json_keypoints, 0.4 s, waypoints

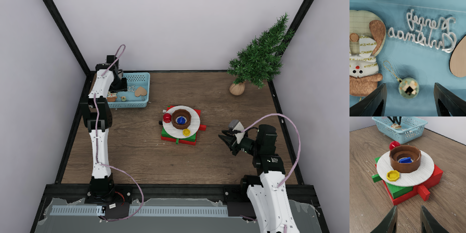R 206 -194 189, 60 70 -38, 76 -65 0, 24. L 552 316 70, 29 1 -96, 12 -99 3, 48. Camera -168 -8 952, 52 2 -85, 0 -100 -2
{"right": {"points": [134.1, -278.6, 234.5, 189.9, -180.1, 189.2, 223.0, -208.5, 189.1]}, "left": {"points": [517.6, 315.1, 184.9, 556.1, 282.7, 70.8, 547.6, 349.8, 69.0]}}

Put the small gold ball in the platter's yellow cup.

{"right": {"points": [134.1, -278.6, 234.8, 189.9, -180.1, 189.4, 223.2, -208.7, 189.4]}, "left": {"points": [516.6, 313.7, 161.4, 541.9, 283.4, 43.7, 530.0, 346.4, 42.3]}}
